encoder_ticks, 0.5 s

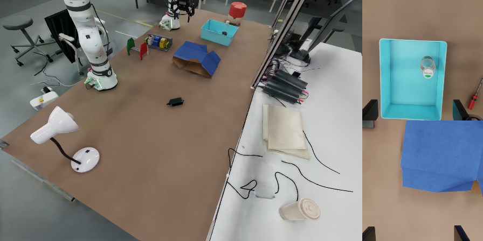R joints 49 2 0 -101 -1 102 -51, 372 -100 375, -1 -2 -100, 98 19 -1, 88. L joints 7 9 -8 -81 2 89 -1, 598 540 442, -3 1 -100, 3 -100 -1, 88. Camera 844 -1147 858, -21 55 -81, 90 44 6
2603,2070,2053,898,2037,3208,1470,88,2126,2155,1961,1124,2074,3059,2031,88

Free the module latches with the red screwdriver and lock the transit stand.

2870,2063,2065,814,2038,3296,1168,88,2126,2155,1961,1124,2074,3059,2031,88
